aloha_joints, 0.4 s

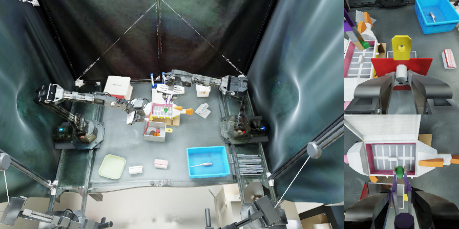R joints -16 10 -11 2 83 82, 104 -40 217, 1 11 -99, -12 -99 -11, 22. L joints 5 -21 43 -21 23 27, 3 94 183, -9 -72 -69, -99 13 0, 18. Camera -690 -14 1340, 53 -3 -85, -4 -100 1
[0.080, -0.363, 0.749, -0.358, 0.408, 0.476, 0.29, -0.278, 0.176, -0.188, 0.034, 1.451, 1.427, 0.37]

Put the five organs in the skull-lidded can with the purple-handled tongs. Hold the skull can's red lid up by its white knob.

[0.080, -0.363, 0.749, -0.358, 0.408, 0.476, 0.22, -0.127, 0.045, 0.019, 0.012, 1.225, 1.586, 0.19]
